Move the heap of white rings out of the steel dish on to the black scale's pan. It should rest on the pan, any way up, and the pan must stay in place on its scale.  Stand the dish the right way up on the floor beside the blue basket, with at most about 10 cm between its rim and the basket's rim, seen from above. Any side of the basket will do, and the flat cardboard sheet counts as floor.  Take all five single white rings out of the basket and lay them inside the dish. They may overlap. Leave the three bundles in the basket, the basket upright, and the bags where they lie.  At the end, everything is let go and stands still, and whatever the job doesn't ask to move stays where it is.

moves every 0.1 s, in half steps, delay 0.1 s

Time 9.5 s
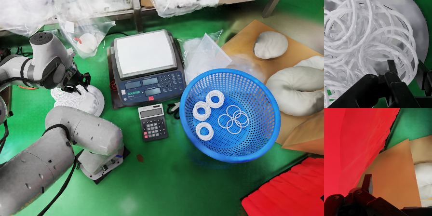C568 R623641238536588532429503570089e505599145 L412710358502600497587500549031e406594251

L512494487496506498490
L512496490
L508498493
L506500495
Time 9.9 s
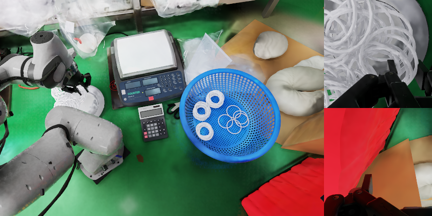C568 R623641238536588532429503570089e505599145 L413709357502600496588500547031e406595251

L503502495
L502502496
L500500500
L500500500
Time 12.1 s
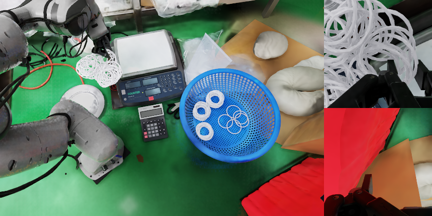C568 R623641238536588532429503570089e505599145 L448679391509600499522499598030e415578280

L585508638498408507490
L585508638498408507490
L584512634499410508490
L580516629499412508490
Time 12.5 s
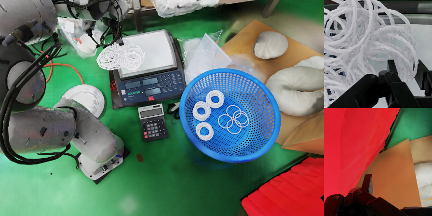C568 R623641238536588532429503570089e505599145 L462678406509600501477501597030e428573296

L567526614499422508490
L555536600501432507490
L538560581501454507490
L527582564502472506490
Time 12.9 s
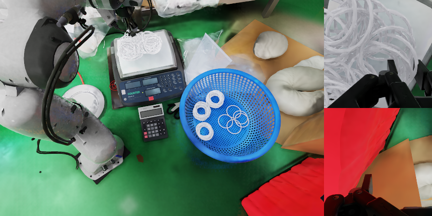C568 R623641238536588532429503570089e505599145 L472679419507600502444502583030e440573308

L515590548502484506490
L507590539504490505490
L503572531504494505490
L503558524504496505490
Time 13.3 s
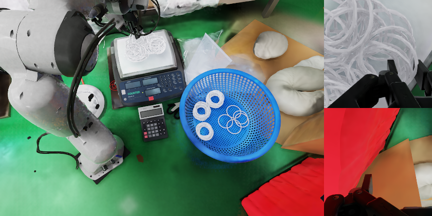C568 R623641238536588532429503570089e505599145 L474689423505600501437503578030e448574315

L501546520505498503490
L501542520
L502534517
L499528514
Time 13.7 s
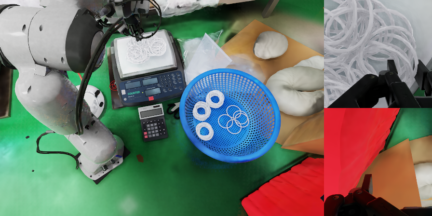C568 R623641238536588532429503570089e505599145 L474694424505600501437502577030e450575318

L499524514
L501520513
L501520513
L501520513
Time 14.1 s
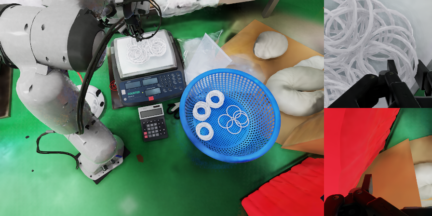C568 R623641238536588532429503570089e505599145 L474695424505600502436502577030e451576319

L499518511
L498514507
L498508504
L497502503
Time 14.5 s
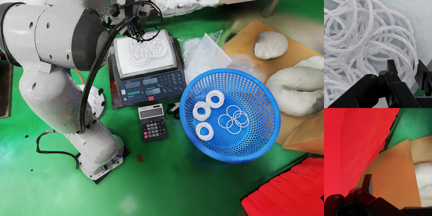C568 R623641238536588532429503570089e505599145 L475697425504600503436500577030e452576320

L496498501
L497496500
L499496498
L502496499
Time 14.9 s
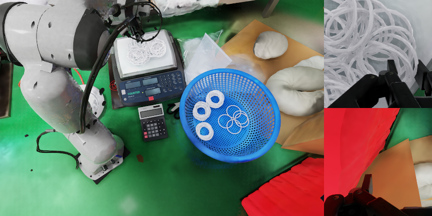C568 R623641238536588532429503570089e505599145 L474698426504600504436500577030e453576320

L502496499
L502496499
L502496499
L502496499
L502496499
L502496499
L502496499
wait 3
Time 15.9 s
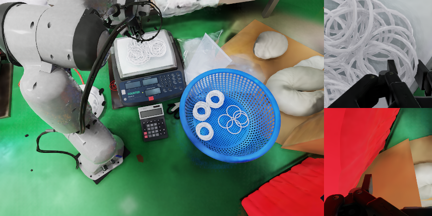C568 R623641238536588532429503570089e505599145 L474697426504600504436499577030e452576320

hold
hold
L499500498498500501518
L499500498498500501518
L499500498498500501518
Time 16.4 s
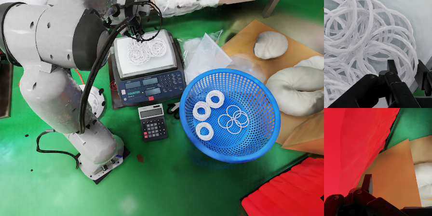C568 R623641238536588532429503570089e505599145 L475697426504600504436499577033e452576320

L499498498498500501512
L497482497
L497464497
L495434497
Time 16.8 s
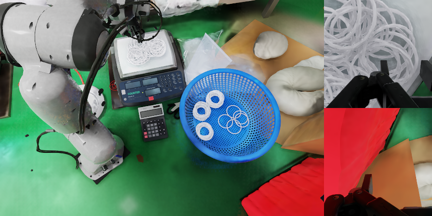C568 R623641238536588532429503570089e505599145 L475696426504600503437500577048e452576319

L492412497
L475398490498498501500
L459394483497496500500
L415422460488492489500
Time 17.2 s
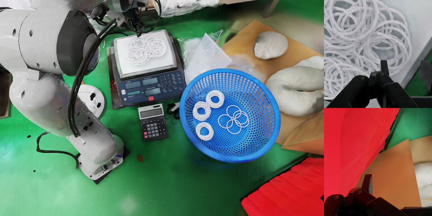C568 R623641238536588532429503570089e505599145 L474684425505600502437501578048e447574315

L378452442480488480500
L348480428475486474500
L340498419474486470500
L343508414474488467495
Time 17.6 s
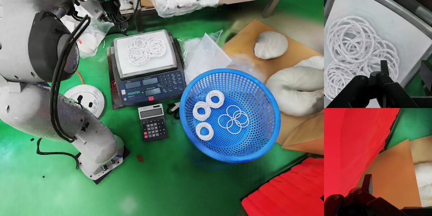C568 R623641238536588532429503570089e505599145 L456676417514599492433515573048e438573308

L350512413474488467495
L354516417474488467494
L352518421472486468500
L349528430472486471500
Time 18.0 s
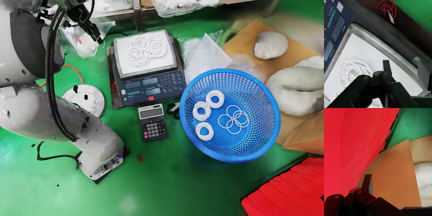C568 R623641238536588532429503570089e505599145 L432677402533592479434538564042e432573306

L343536438472488474500
L339552446470490478500
L336564449470490481500
L336582451470492484494e518590712
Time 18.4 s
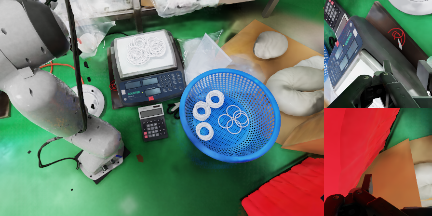C568 R623641238536588532429503570089e505599145 L411680388552580472439558553041e433575316

L335596450468494485494
L336608449466494482494
L341614448466494479500
L355624451468496478500
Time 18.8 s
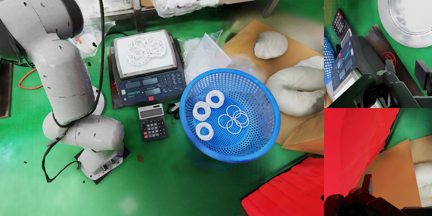C568 R623641238536588532429503570089e505599145 L392688379561572467442569543035e433584337

L368632455470496478500
L407642469477500486500
L439648481484502490500
L469636492490504495500
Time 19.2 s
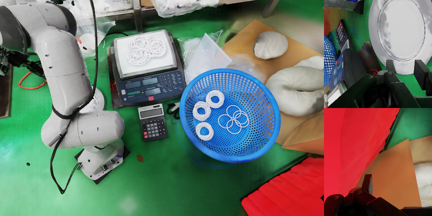C568 R623641238536588532429503570089e505599145 L373706370571560462449580531033e418606356

L487622498493506498500
L489602499496504501500
L487590498e474544512
L486576493e473532505
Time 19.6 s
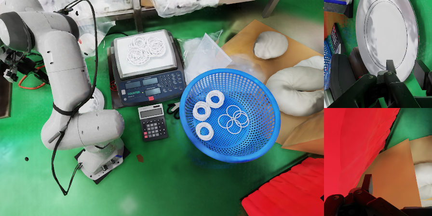C568 R623641238536588532429503570089e505599145 L373720370572556459452583529033e414616362

L486566493
L485552492
L485542495
L485536495
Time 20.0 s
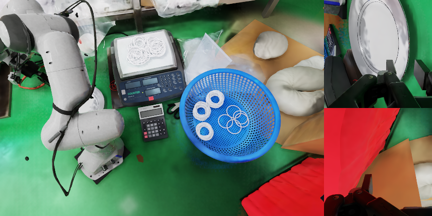C568 R623641238536588532429503570089e505599145 L373725370572556458452583529033e413619362

L486536496
L486536496
L486536496
L488530495
L490520495
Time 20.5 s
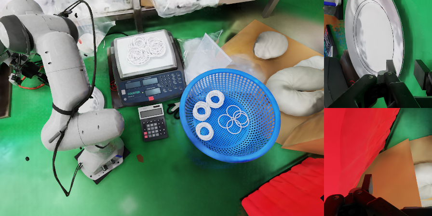C568 R623641238536588532429503570089e505599145 L372728370571557459451582530033e412619362

L495510497
hold
hold
L501496502
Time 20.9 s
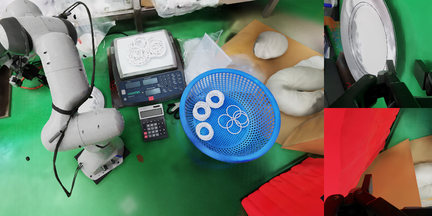C568 R623641238536588532429503570089e505599145 L371730369571557459451582529033e411621362

L503496500
L503496497
L503496497
L503496497
L503496497
L503496497
L503496497
L503496497
L503496497
L503496497
L503496497
L503496497
L503496497
L503496497
L503496497
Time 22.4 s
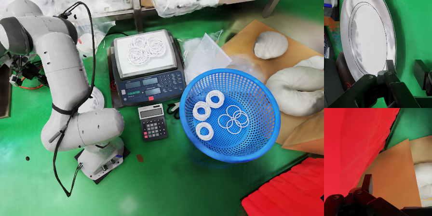C568 R623641238536588532429503570089e505599145 L371730369571557458451582529033e411621363

hold
hold
hold
hold
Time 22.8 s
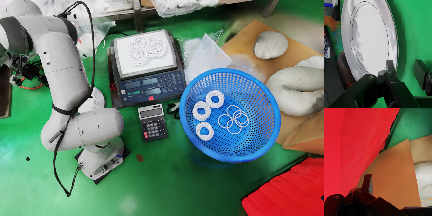C568 R623641238536588532429503570089e505599145 L372730369571557459451582529033e411620362

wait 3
L509504492
L521506484
L534508478
L540510473
L542510475
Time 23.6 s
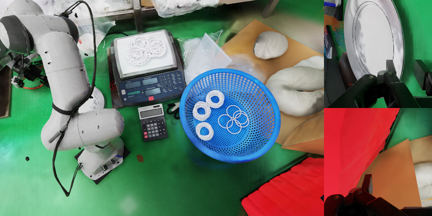C568 R623641238536588532429503570089e505599145 L374730367572556458451583527033e412619363

L539508474
L528508481505502503500
L521510484507502502500
L511508491507502502500
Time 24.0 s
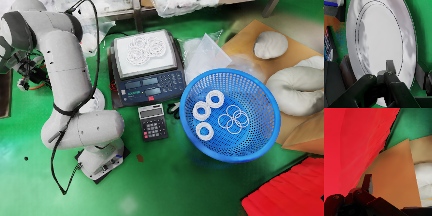C568 R623641238536588532429503570089e505599145 L381731364571556457451583526033e417616363

L503506495506502500500
L497504500506502500467
L493504501506502500467
L493504501506502500470
